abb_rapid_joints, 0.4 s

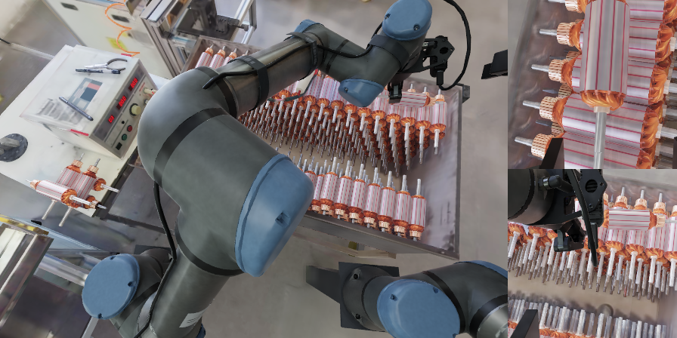R joints -73 -53 -112 -76 81 15, 373 -375 484, 51 -2 -86, -3 -100 1, 88. L joints -127 -132 -70 -42 81 53, 577 -355 202, 25 -39 -89, -96 0 -27, 65. Camera 82 -8 793, 34 7 -94, 8 -100 -4
T_ROB_R: MoveAbsJ [-73.3,-52.8,-112.1,-75.7,80.7,14.7], vmax, fine, tool0;
T_ROB_R: g_MoveTo 87.6;
T_ROB_L: MoveAbsJ [-127.0,-132.1,-69.5,-41.9,80.8,53.1], vmax, fine, tool0;
T_ROB_L: g_MoveTo 65.0;

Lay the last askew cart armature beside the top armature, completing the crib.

T_ROB_L: MoveAbsJ [-128.3,-140.1,-59.8,-43.8,79.3,55.5], vmax, fine, tool0;
T_ROB_L: g_MoveTo 65.4;
